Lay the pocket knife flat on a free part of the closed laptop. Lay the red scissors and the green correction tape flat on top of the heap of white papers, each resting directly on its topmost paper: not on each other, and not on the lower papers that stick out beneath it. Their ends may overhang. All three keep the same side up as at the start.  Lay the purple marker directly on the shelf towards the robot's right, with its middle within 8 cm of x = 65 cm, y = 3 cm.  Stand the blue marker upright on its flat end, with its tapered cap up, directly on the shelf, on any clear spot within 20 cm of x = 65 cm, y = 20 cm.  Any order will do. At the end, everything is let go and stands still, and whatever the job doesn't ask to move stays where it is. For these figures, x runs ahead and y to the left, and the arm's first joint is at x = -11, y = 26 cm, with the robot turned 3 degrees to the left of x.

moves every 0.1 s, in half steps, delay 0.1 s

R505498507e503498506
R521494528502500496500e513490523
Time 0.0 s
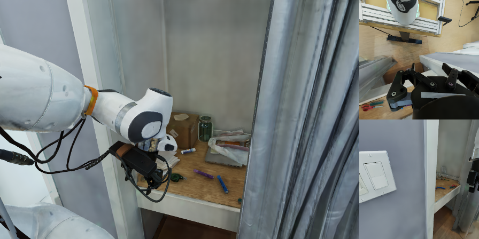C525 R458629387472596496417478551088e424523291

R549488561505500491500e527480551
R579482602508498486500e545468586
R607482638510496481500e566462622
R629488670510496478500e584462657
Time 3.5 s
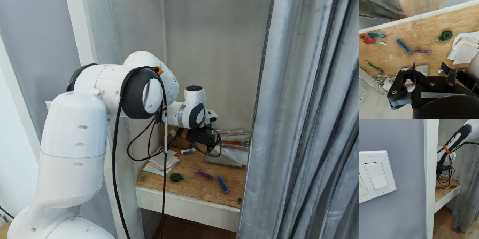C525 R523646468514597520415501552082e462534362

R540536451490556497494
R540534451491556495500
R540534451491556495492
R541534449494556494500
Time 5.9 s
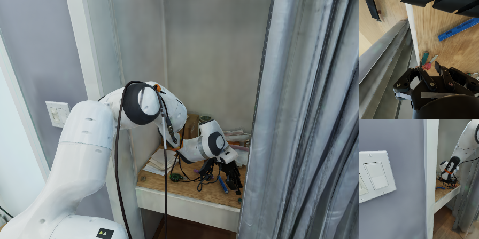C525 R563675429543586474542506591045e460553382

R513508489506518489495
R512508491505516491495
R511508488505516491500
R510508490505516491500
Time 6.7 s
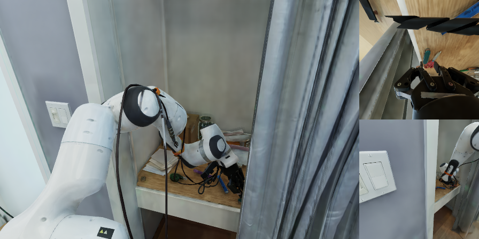C525 R566677426546584470551502586040e459557385

R498500499505506498500
R498500499503506499500
R497500496
R497502496
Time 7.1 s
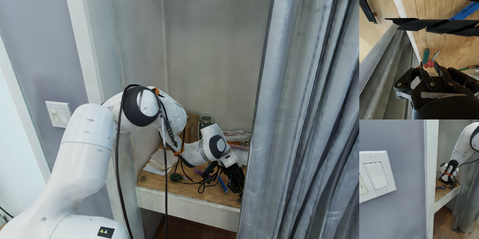C525 R567677426546584471553501585040e459557385

R497500496
R497500496
R497500496
hold
R496514498
R497528496500504500500
R498540499
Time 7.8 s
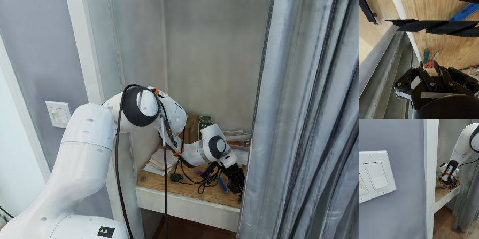C525 R567678426546584470554500584040e459558386

R499544502
R501542507
R502536513503502499500
R504526514
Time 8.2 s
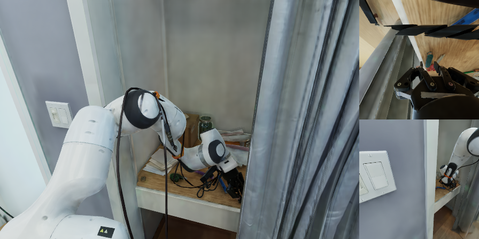C525 R566683424545583468556501583040e459560387

R503522515
R503522515
R503524515
R504526514
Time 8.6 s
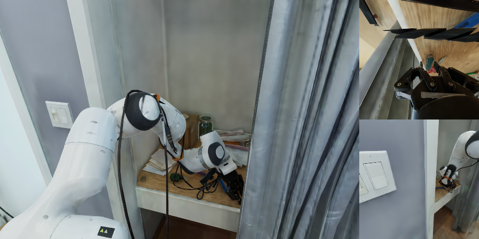C525 R566686424546583468556501583040e459563388

R504522514
R504518514
R504512514
R504510514
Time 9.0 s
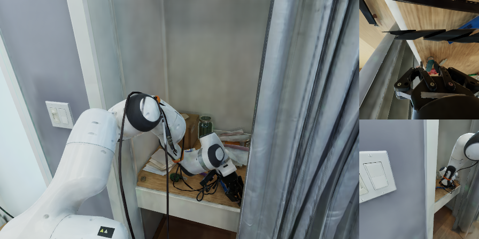C525 R566688424546583468556501583040e459564389

R505506512
R505504507
R503502504
hold
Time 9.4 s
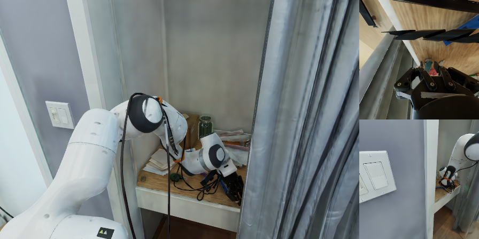C525 R566689426545584469556500583040e460565389

hold
hold
hold
hold
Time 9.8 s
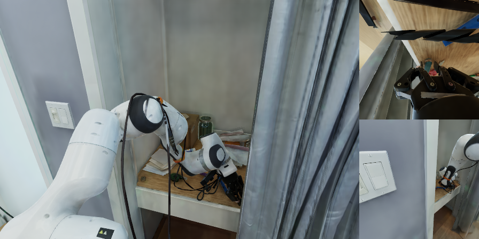C525 R566689426545584470556500583040e461565389

hold
R501500498500498500460
R501500498500498500460
R499500497499498502464
R499498497497500501474
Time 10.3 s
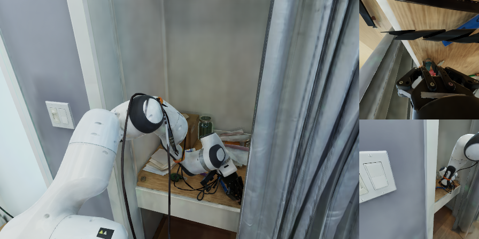C525 R566689426545584470556499583024e461565389

R499498497497500501478
R499496497499500502478
R499472497499500502478
R499448497
R494414511499498502490
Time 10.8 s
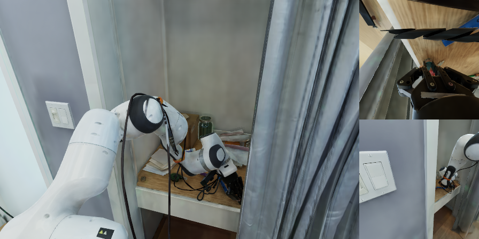C525 R567689426545584470556500583022e460564389

R488386523
R475400546499484506490
R465428565499470511490
R462460575501462512490
